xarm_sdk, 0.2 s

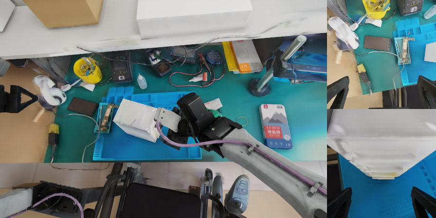R 299 26 121, 8 69 -72, 99 -12 -1, 76. L 278 439 309, 45 -2 -89, 0 -100 3, 90. Camera 141 -45 698, 37 15 -92, 17 -98 -9
right.set_servo_cartesian([299.0, 26.0, 120.7, -179.4, -44.0, 82.6])
right.set_gripper_position(718)
left.set_servo_cartesian([277.5, 439.1, 309.4, 178.3, -26.7, 0.8])
left.set_gripper_position(850)

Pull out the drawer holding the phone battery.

right.set_servo_cartesian([299.2, 28.1, 118.4, -179.2, -43.6, 82.4])
right.set_gripper_position(720)
